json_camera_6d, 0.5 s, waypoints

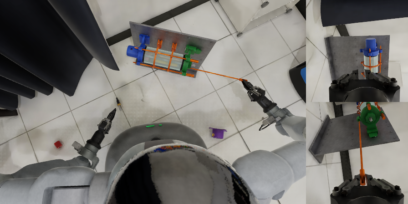R 473 -108 1040, -60 -76 27, 5 -36 -93, 12. L -184 43 955, 44 -81 38, 8 -39 -92, 14. Camera 1268, 0 -18 -98
{"right": {"position": [0.473, -0.108, 1.040], "rotation": [-0.800, 0.543, -0.254, 0.048, -0.365, -0.930], "gripper": 0.012}, "left": {"position": [-0.184, 0.043, 0.955], "rotation": [-0.893, -0.437, 0.109, 0.076, -0.385, -0.920], "gripper": 0.014}}

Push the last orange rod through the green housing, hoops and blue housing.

{"right": {"position": [0.463, -0.106, 1.040], "rotation": [-0.800, 0.543, -0.255, 0.049, -0.365, -0.930], "gripper": 0.000}, "left": {"position": [-0.184, 0.043, 0.955], "rotation": [-0.893, -0.437, 0.109, 0.076, -0.386, -0.919], "gripper": 0.015}}
